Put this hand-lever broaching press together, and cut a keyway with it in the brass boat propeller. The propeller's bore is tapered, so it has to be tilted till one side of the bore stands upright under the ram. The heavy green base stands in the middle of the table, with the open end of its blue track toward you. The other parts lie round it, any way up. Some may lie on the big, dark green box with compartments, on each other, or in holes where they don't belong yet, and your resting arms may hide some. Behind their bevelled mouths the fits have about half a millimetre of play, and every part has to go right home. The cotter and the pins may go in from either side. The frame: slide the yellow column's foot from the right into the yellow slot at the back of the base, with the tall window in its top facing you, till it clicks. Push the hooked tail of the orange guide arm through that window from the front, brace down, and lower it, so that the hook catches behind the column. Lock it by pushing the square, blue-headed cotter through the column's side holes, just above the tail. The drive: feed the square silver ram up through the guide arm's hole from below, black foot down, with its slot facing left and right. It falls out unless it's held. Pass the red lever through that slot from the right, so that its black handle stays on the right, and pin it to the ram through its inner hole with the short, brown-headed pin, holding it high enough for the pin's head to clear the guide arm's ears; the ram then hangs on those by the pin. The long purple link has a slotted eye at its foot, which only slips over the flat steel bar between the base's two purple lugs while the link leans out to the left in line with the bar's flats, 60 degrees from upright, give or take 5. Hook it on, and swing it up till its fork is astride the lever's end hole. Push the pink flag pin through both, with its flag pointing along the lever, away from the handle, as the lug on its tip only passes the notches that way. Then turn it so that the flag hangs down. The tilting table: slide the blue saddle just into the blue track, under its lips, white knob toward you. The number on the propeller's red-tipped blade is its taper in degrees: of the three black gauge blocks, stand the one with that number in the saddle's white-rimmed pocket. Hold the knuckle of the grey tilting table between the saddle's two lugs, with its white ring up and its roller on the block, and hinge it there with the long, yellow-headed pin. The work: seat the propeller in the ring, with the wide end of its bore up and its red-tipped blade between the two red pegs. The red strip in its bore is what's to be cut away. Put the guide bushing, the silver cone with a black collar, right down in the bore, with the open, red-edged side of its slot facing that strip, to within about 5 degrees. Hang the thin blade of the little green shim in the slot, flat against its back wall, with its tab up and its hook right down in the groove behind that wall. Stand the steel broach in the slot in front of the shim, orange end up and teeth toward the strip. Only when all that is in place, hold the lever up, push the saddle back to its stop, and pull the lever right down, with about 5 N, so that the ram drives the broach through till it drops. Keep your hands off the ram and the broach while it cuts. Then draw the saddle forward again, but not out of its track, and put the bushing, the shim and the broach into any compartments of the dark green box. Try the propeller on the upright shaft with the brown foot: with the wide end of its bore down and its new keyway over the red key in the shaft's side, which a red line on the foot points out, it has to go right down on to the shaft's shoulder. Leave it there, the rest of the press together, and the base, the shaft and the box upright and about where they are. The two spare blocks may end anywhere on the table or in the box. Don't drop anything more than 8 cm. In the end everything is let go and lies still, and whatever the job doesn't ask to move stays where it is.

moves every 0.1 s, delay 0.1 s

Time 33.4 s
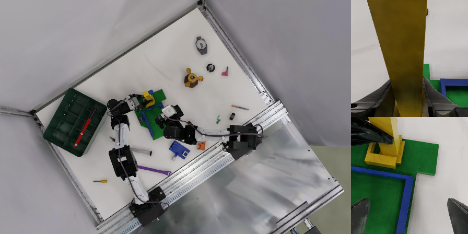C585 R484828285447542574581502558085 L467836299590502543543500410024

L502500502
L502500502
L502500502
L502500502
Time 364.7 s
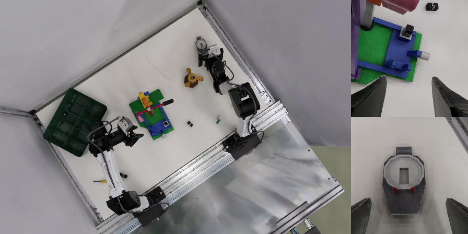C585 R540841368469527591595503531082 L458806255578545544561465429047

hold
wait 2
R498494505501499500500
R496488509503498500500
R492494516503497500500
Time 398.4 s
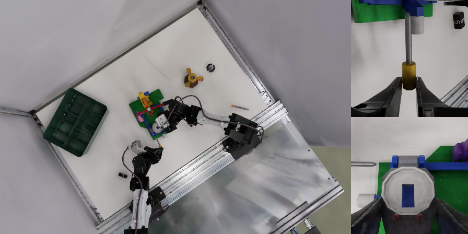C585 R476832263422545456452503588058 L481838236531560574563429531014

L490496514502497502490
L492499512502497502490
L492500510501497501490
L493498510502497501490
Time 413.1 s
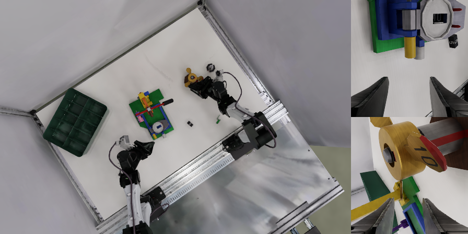C585 R520837318432547555537588471032 L468830243530560575562428533043

R490493511504500502500
R490494512503500502500
R490495511
R490495512502500502500
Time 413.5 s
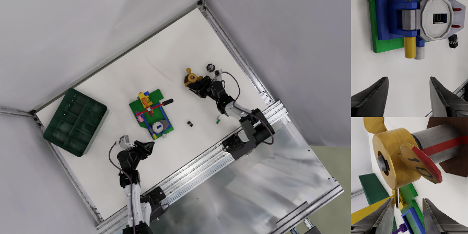C585 R519839319432548556537588470032 L468830243530560575562428533043

R491493511503500502500
R491490510503500502500
R492489508503500502500
R493489507503500502500
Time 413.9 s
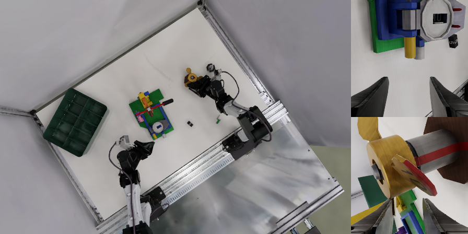C585 R519841320433548556537588470032 L468830243530560575562428533043

R492489507503500502500
R492489506503499501500
R493490505503499501500
R496494503
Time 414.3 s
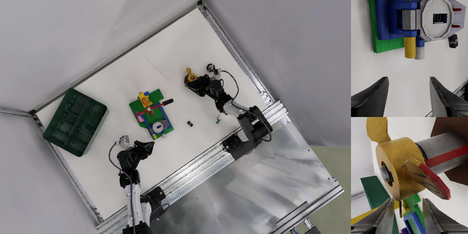C585 R517839322432546557536589471032 L468830243530560575562428533043

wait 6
R501502499
hold
hold
hold
hold
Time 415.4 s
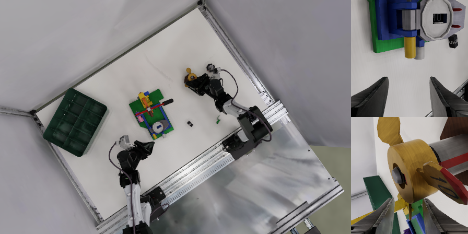C585 R517838322432545557536589473032 L468830243530560575561428533043

R501501499499500500468
R501501499499500500468
R500500500499500500479
R500500500
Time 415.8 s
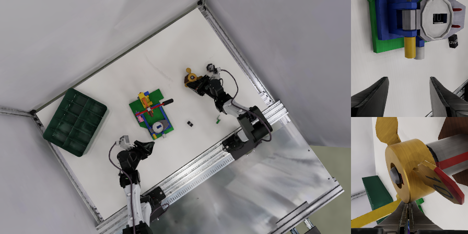C585 R517838322432546557536589472003 L468830243530560575561428533043

hold
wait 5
R501498499 L494497487501499501524
R502497498 L487493473503499502524
R502497498 L487494470503500502519
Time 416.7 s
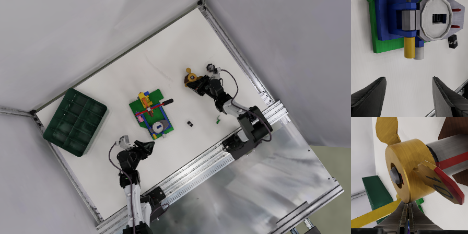C585 R517838322432546557536589472003 L466828242528558577562428532065

R502493498 L490501459501501503500
R502489499 L497509452499503502500
R502488499 L501514455497503501500
R501484500 L504512458498504503500
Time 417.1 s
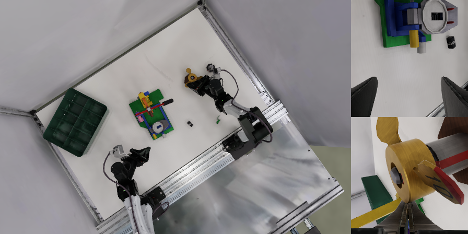C585 R517838322432547557537588471002 L461824234522553582564429529067

R501479501 L509511463499507505500
R500474502503500501498 L514511470499509508500
R499468503504500502498 L515509477500510511500
R498459504505500503498 L517506485501511512500
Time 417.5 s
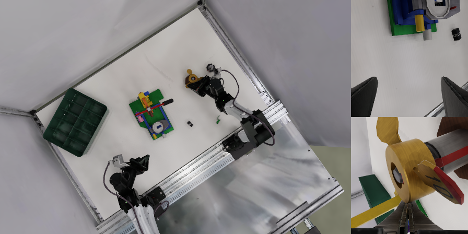C585 R518836320433551555539586468003 L460822226520549585570433523067

R497452505506500503498 L516506488501511513500
R489457502507493504498 L512505489502509514500
R481464500509486504498 L510503490502507516500
R471469500514479506498 L509502490503507516500
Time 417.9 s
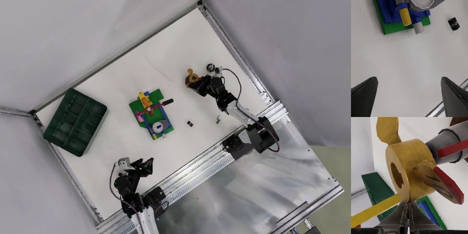C585 R518830319433552553541585467003 L465818224523545586581442509067

R466471499518475508498 L508501491503506516500
R465472498521474509498 L505499491504505516500
R465467497525473510498 L504498491505505516500
R465458499531475511498 L504496491506505516500
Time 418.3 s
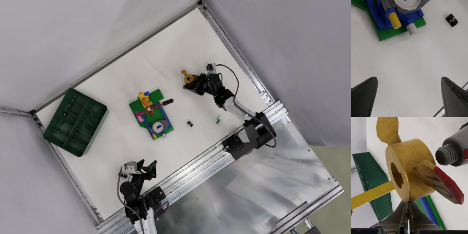C585 R512831318425551541546586478003 L469815221523540589589454497067

R466452500535476512498 L504493491507504517500
R468451500537478512498 L504492491507504517500
R471452500538479512498 L503491490508504516500
R472453500538480512498 L501489490509503516500
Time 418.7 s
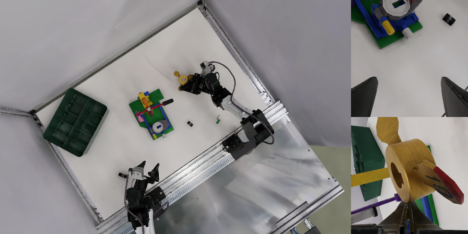C585 R506827316416542534546589503003 L472811219524533591594468486067

R473454500539480512498 L500487490510502516500
R473453500539481512498 L502485489510503516500
R474452499540482513498 L501484489511502516500
R474452498540482513498 L499478499511501515500
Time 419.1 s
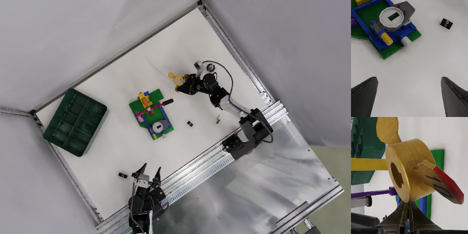C585 R501823314410533528541586529003 L475806215526524593596483477067

R475452497540483514498 L499473509512501514500
R475452497540483514498 L498468519512500513500
R476452497539484514498 L499464525514500512500
R480455499533487513498 L498469521512499509500
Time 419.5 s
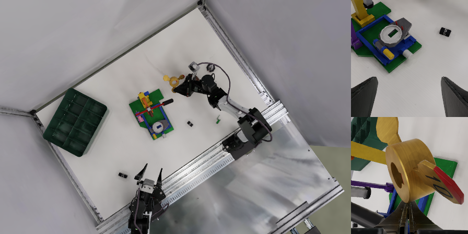C585 R496818312405524521532578554003 L477800216529517594596496471067

R482455499532488513498 L499468519513499508500
R483457499531489513498 L499469517513499507500
R483458499530490513498 L500470516512499506500
R485461499525492513498 L499477513509498505500
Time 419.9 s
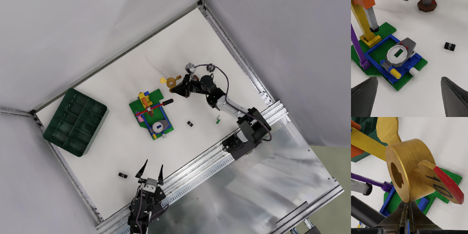C585 R493815311403518516524567570003 L478793221531510595595505469067

R485460498527491513498 L497483510507498504500
R485459498527491514498 L496488506505497503500
R484459497528491514498 L495491505503497502500
R486460498525492513498 L496493505502497502500
